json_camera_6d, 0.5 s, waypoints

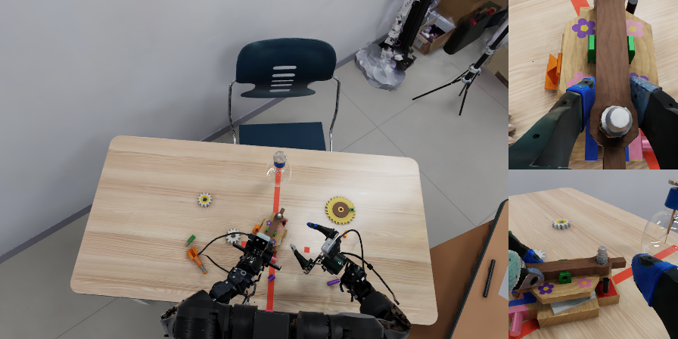R 143 202 1132, -76 -59 28, 65 -68 35, 79. L 41 233 1206, 41 -44 80, 88 42 -22, 22. Camera 1249, 1 -44 -90
{"right": {"position": [0.143, 0.202, 1.132], "rotation": [0.016, -0.443, -0.896, 0.647, -0.679, 0.347], "gripper": 0.079}, "left": {"position": [0.041, 0.233, 1.206], "rotation": [0.245, -0.795, -0.555, 0.880, 0.423, -0.217], "gripper": 0.022}}

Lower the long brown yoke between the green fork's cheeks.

{"right": {"position": [0.143, 0.202, 1.132], "rotation": [0.021, -0.441, -0.897, 0.645, -0.680, 0.349], "gripper": 0.077}, "left": {"position": [0.042, 0.234, 1.207], "rotation": [0.248, -0.791, -0.560, 0.879, 0.426, -0.213], "gripper": 0.000}}
